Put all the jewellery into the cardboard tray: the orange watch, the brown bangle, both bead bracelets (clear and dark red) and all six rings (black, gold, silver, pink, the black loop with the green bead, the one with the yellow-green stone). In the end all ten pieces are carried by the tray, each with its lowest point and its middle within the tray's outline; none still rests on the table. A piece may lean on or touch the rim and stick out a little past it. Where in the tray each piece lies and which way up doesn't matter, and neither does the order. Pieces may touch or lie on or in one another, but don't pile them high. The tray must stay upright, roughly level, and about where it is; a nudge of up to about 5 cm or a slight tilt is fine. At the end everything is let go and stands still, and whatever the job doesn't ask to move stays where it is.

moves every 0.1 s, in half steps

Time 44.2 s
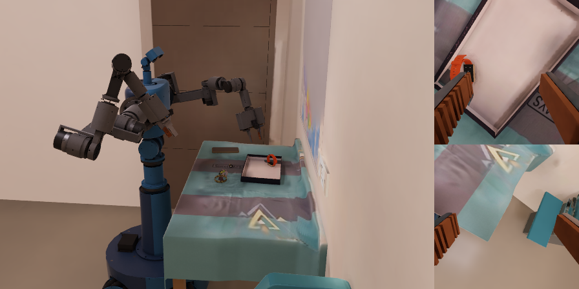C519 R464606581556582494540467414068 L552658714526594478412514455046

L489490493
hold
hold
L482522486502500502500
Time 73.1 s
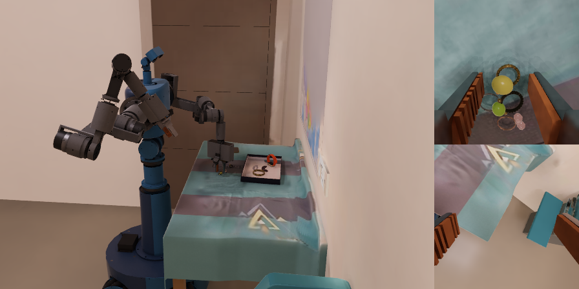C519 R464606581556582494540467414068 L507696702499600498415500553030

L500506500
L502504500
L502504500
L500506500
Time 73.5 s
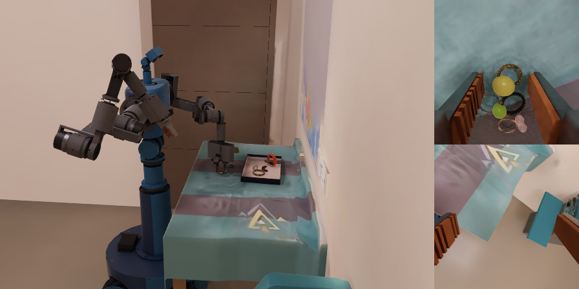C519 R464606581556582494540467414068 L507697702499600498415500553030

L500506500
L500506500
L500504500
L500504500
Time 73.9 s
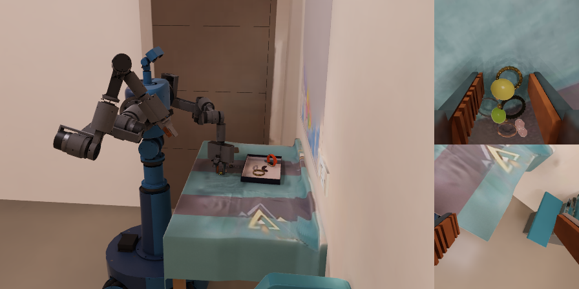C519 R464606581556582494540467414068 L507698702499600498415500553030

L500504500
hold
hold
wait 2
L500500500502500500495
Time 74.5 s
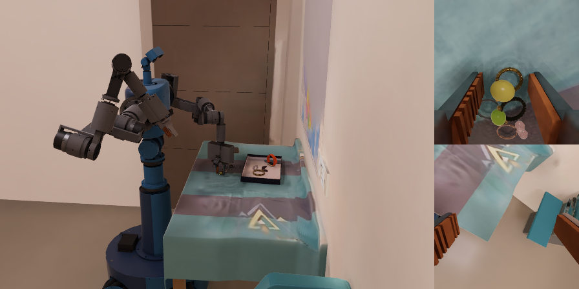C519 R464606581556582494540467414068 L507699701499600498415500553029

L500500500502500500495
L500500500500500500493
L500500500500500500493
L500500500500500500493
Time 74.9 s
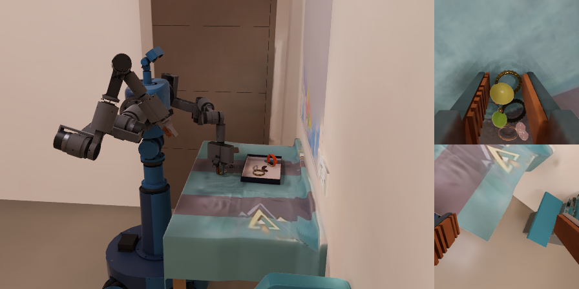C519 R464606581556582494540467414068 L507699701499600498415501553021

L500500500500500500493
L500500500500500500493
L500500500500500500495
L500500500500500500495
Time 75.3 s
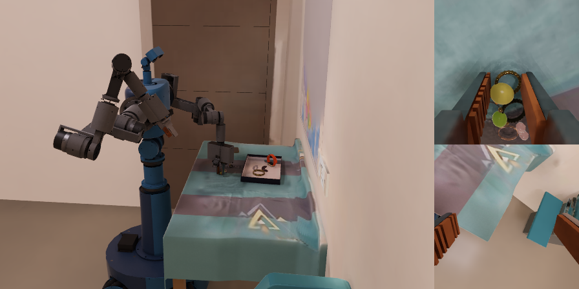C519 R464606581556582494540467414068 L507699701499600498415501553020

L502478502500500498507
L504454502
L530442519
L554438535498500496500
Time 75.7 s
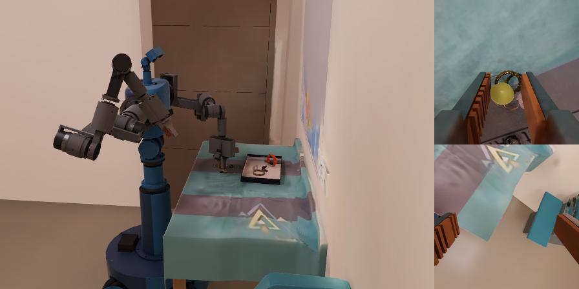C519 R464606581556582494540467414068 L511690704500600497416502554020

L569436545497498492500
L573436549497500492500
L575438549497500494500
L575438549497498494500
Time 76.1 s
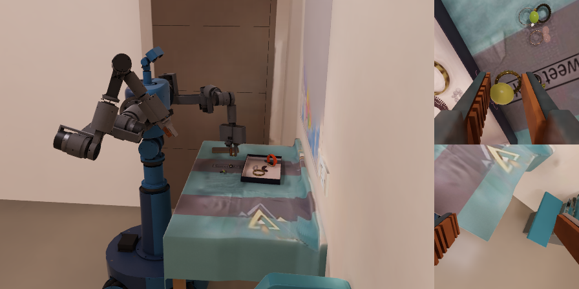C519 R464606581556582494540467414068 L526676713505600495416507554020

L543464528
L511490507
hold
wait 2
L517510504498500500500
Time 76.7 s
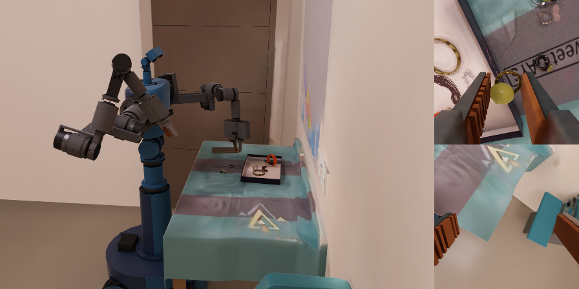C519 R464606581556582494540467414068 L530673716506600495416508553020

L558542516494500499500
L599578540492498497500
L612604569495498494500
L595606585501498494500
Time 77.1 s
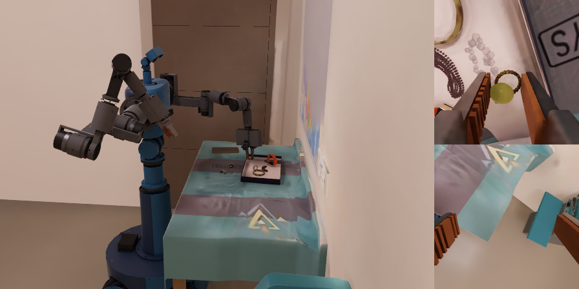C519 R464606581556582494540467414068 L549690727509599491416513553020

L557576567
L521530528
L505506506
hold
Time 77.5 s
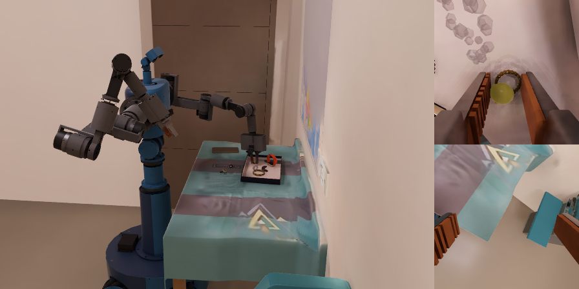C519 R464606581556582494540467414068 L554697733510599492416513552020

hold
hold
L500500500502500498515
L500500500502500498515
L500500500500502500505
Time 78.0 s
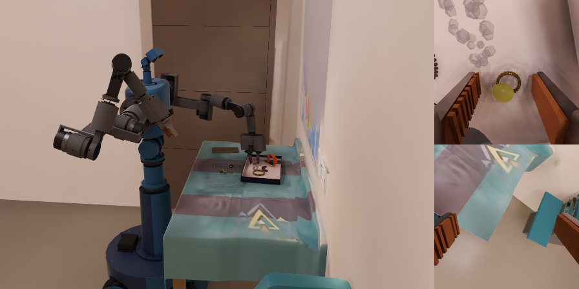C519 R464606581556582494540467414068 L554697733511599493416513553035

hold
hold
hold
L498482498
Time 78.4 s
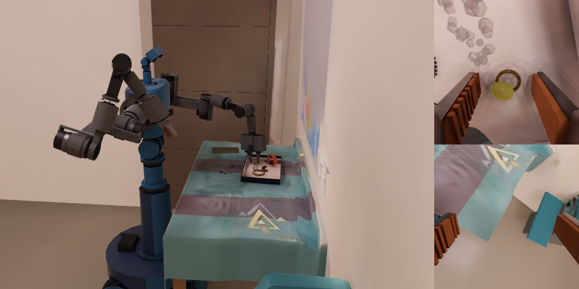C519 R464606581556582494540467414068 L554697733511599492416513553035

L498462498
L479454488500494500500
L460452478500488500500
L449450471502486502500
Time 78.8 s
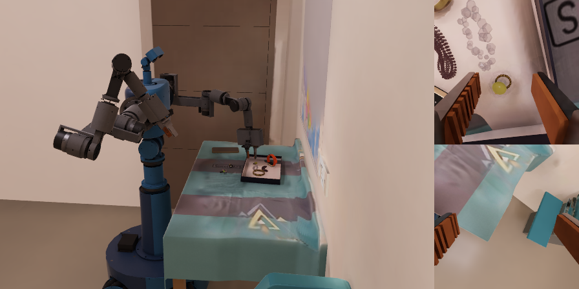C519 R464606581556582494540467414068 L548687729511599493413513547035

L442448466502484502500
L440446464502486500500
L440446466502486500500
L466470481500492500500
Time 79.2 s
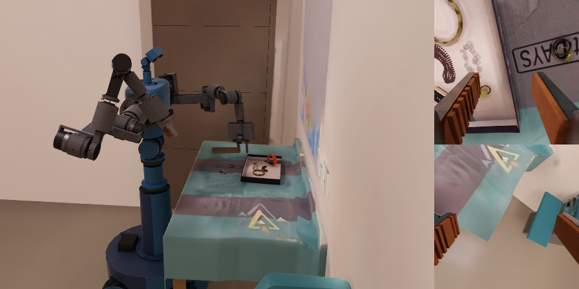C519 R464606581556582494540467414068 L537677722511599495408512537035

L491492495
hold
hold
L494506497500498502500
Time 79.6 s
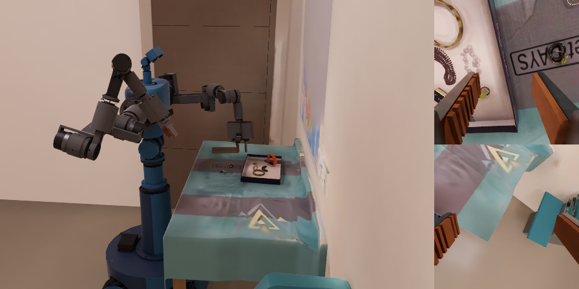C519 R464606581556582494540467414068 L536676721511599495408512537035

L476524484502494502500
L455544470504490502500
L434556461504488502500
L421558454502486502500
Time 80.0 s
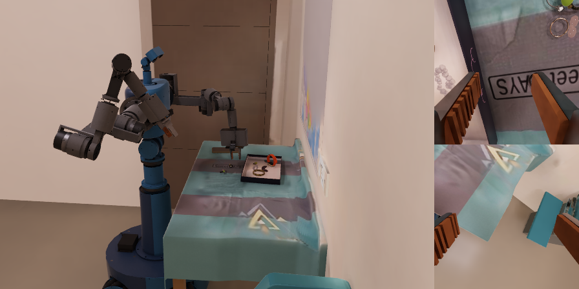C519 R464606581556582494540467414068 L526686715510599499404510528035

L416556450500488502500
L421548454498488500500
L434534463498490500500
L458520478
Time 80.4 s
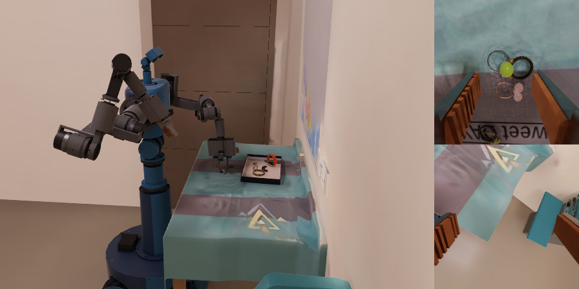C519 R464606581556582494540467414068 L511694707510600499402510520035

L483506492
hold
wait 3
L500502500
L500504500498500500500
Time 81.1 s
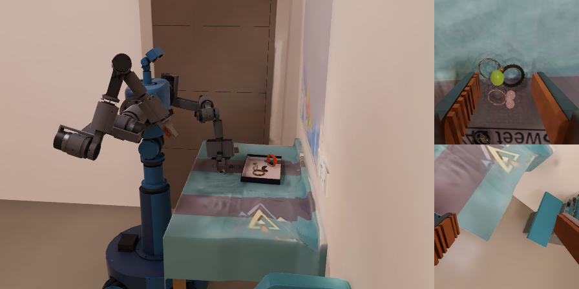C519 R464606581556582494540467414068 L509695706509600498402510520035

L502506500
L502506500
hold
L500502500
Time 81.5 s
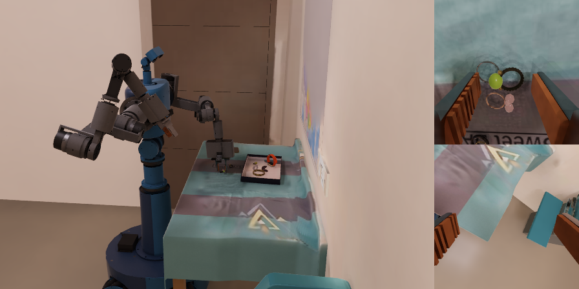C519 R464606581556582494540467414068 L509696706509600498402510520035

L500504500
L500506500
L500506500
L500506500
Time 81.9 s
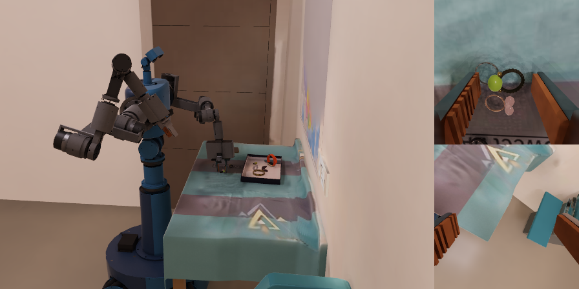C519 R464606581556582494540467414068 L510697706509600498402510520035

L500506500
L500504500
L500504500
L500506502
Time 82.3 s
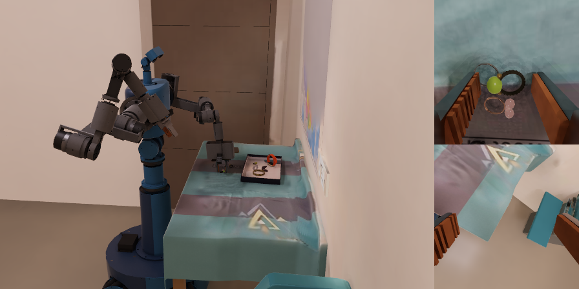C519 R464606581556582494540467414068 L510698706509600498402510519035

L500506502
L500504500
hold
L500502500
L500504500
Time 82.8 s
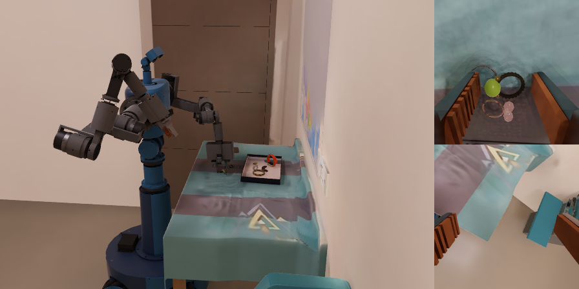C519 R464606581556582494540467414068 L510699706509600498402510520035

hold
hold
L500502500
L500504500
hold
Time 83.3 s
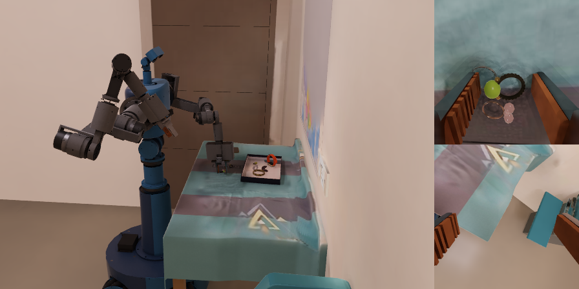C519 R464606581556582494540467414068 L510699706510600498403510521035

L500500500
hold
L500500500
L500498500
hold
L500500500500500500495
L500500500500500500495
L500500500500500500493
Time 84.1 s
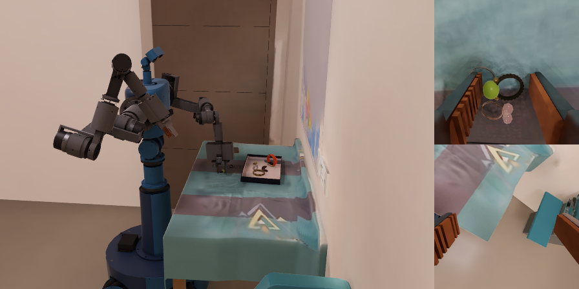C519 R464606581556582494540467414068 L509699706509600498403509520030

L500498500500500500493
L500498500500500500493
L500500500500500500493
L500500500500500500493
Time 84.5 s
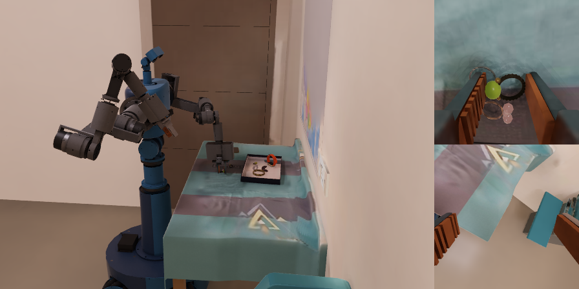C519 R464606581556582494540467414068 L509699706509600498403510520026

L500500500500500500495
L500500500500500500507
L500480500
L500460500
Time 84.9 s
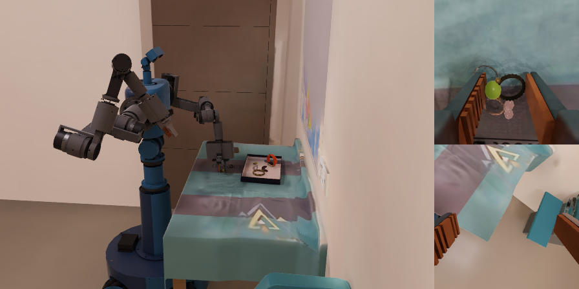C519 R464606581556582494540467414068 L509696706509600497402510520026

L525450491495500494500
L549446483489500489500
L562444478485500488500
L570444475485500488500
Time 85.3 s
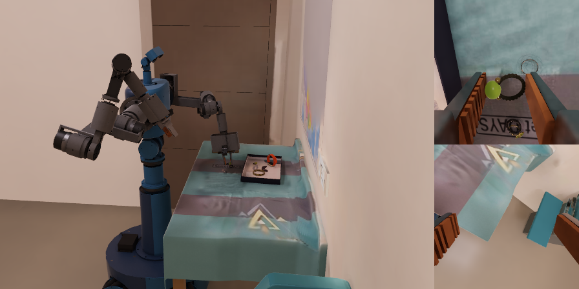C519 R464606581556582494540467414068 L520685702516598490404518519026

L574444472485500488500
L572444473485500488500
L541468486491500493500
L512492497
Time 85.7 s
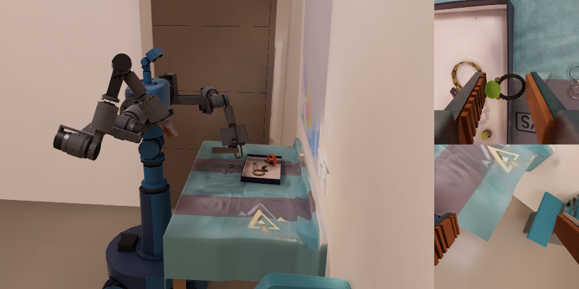C519 R464606581556582494540467414068 L531676698523595481405526517026

hold
hold
L507506493
L528526479494500497500
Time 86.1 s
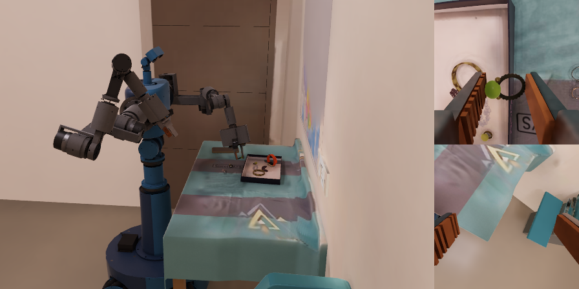C519 R464606581556582494540467414068 L533677697523595481405527517026

L553550468487500493500
L565568469487500491500
L564576477489500491500
L551570489493500493500
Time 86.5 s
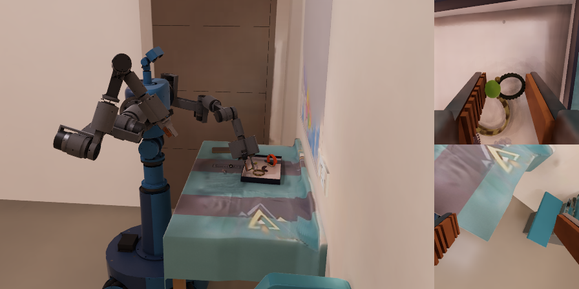C519 R464606581556582494540467414068 L546691692529592473407534515026

L530546497497500494500
L510518499
L502504500
hold
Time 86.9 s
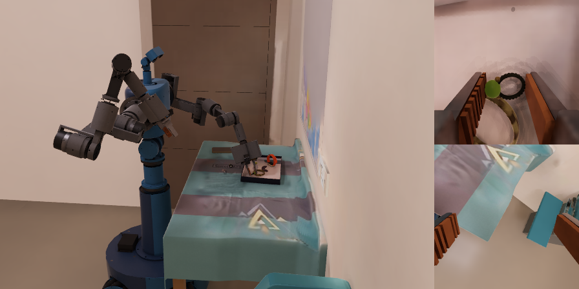C519 R464606581556582494540467414068 L549695692531591472408536514026

hold
hold
L500500500500500500514
L500500500500500500511
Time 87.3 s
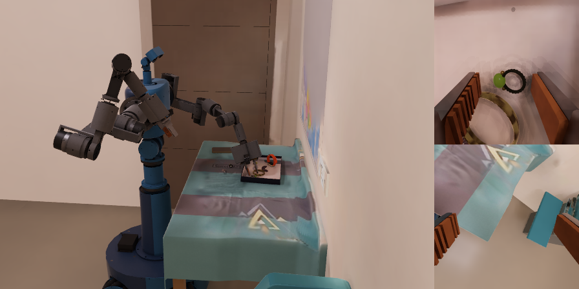C519 R464606581556582494540467414068 L549695692531591472408536514036

hold
hold
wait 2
L498482500
L494462501
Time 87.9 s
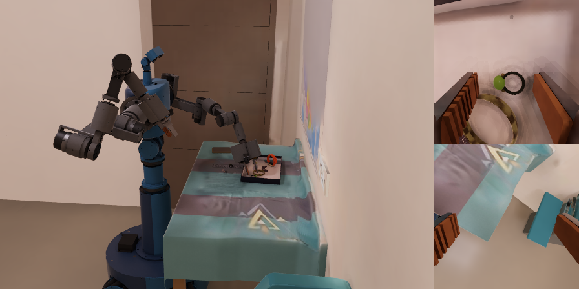C519 R464606581556582494540467414068 L548693691531591472408536515037

L473454511507500507500
L454452521513502513500
L440448522516504514500
L434446525516504516500
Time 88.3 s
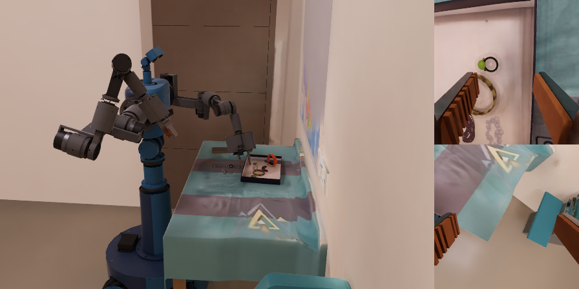C519 R464606581556582494540467414068 L537682695522596480405526519037

L461468514509502511500
L490492503
hold
hold
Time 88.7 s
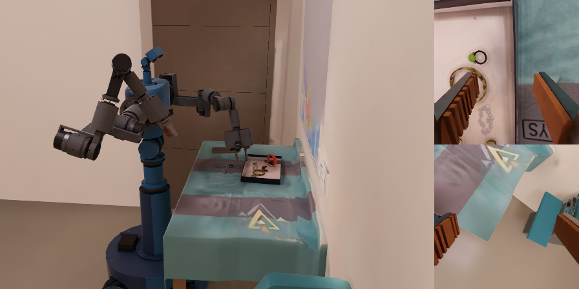C519 R464606581556582494540467414068 L535680697519597483405522520037

L457542516509502511500
L374608547529506531500
L357612553534508533500
L424554524516506516500
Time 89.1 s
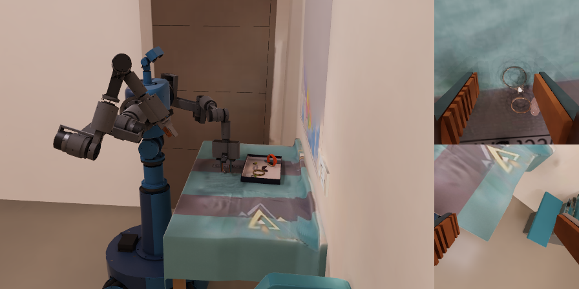C519 R464606581556582494540467414068 L514697704501600499404501526037

L484512506
L500500500
hold
hold
L502502502500500500495
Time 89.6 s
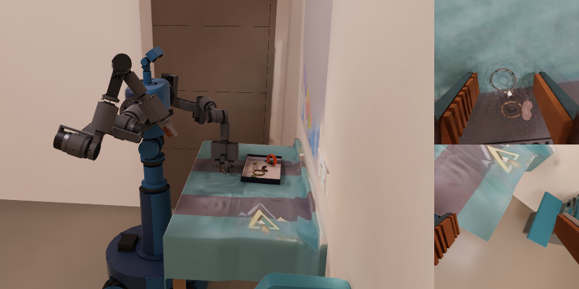C519 R464606581556582494540467414068 L513697705500600499404500526036

L502502502500500500495
L502502502500500500494
L504504502500500500495
L502502502
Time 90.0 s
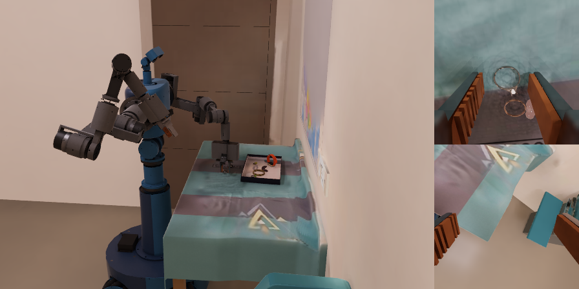C519 R464606581556582494540467414068 L513698705500600499404501526030

L500502500
L500504500
L500506500
L500506500
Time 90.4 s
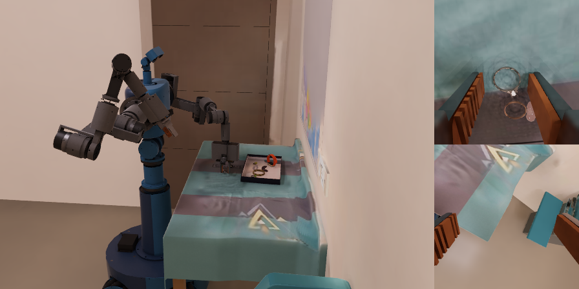C519 R464606581556582494540467414068 L514699705500600499404501526030

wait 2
L500502500
hold
L500504500
hold
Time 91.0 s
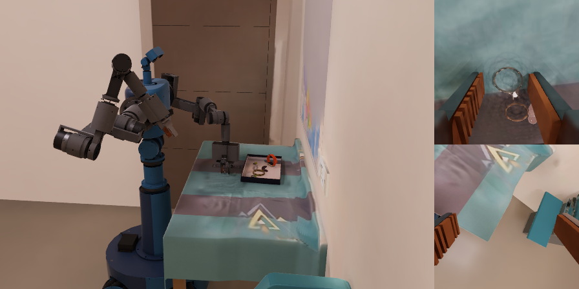C519 R464606581556582494540467414068 L514699705500600499403501526030

hold
L500502500
hold
hold
hold
L500498500
L500496500
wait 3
L500500500500500500495
L500500500500500500495
L500500500500500500493
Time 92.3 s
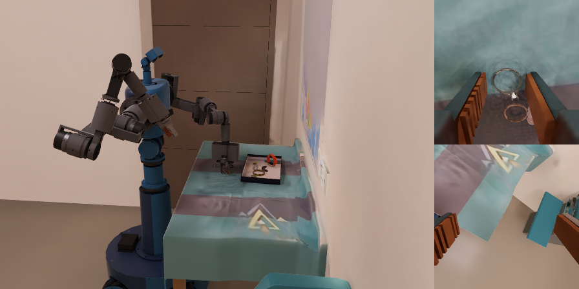C519 R464606581556582494540467414068 L514699705500600499404501526025

L500500500500500500493
L500500500500500500493
L500500500500500500493
L500500500500500500493
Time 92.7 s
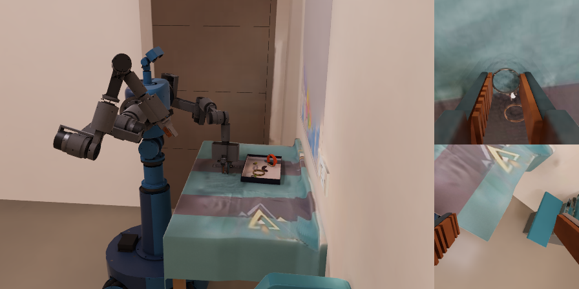C519 R464606581556582494540467414068 L514699705500600499404501526018

L500500500500500500493
L500500500500500500495
L500500500500500500507
L500482502
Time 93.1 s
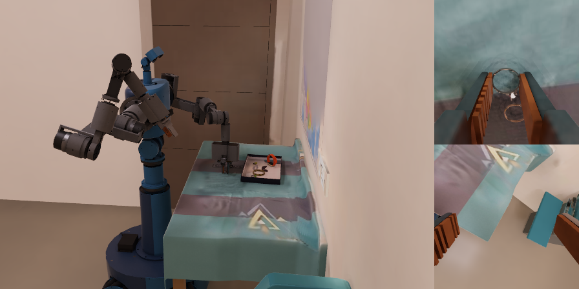C519 R464606581556582494540467414068 L513699705500600499404501527018

L500462502
L520450516
L535446531500500498500
L551444543
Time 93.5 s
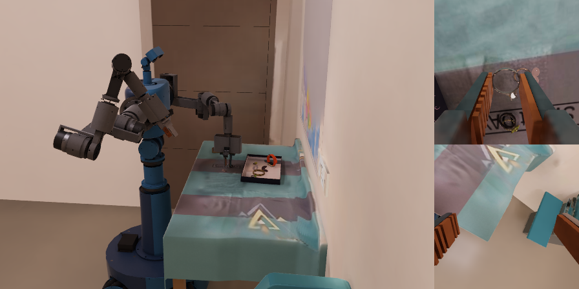C519 R464606581556582494540467414068 L518688709501600499404501527018

L557446548498500496500
L557446550
L557444550500498496500
L557444550
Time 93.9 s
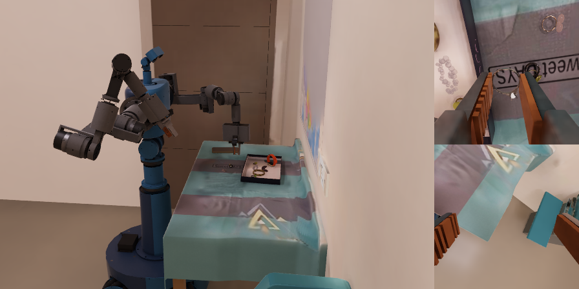C519 R464606581556582494540467414068 L530677720503600498404504527018

L557446550498500496500
L533470529
L509492507
hold
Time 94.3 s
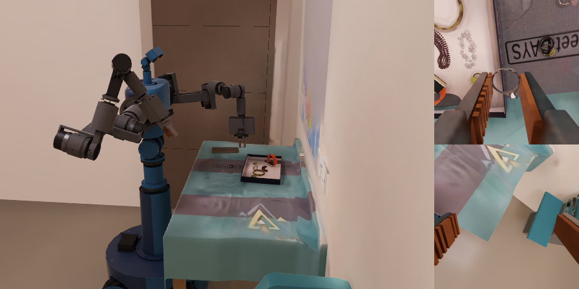C519 R464606581556582494540467414068 L536671725505600497404506526018

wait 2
L515512505
L546548521496498500500
L575588547494498499500
L584614570498498496500
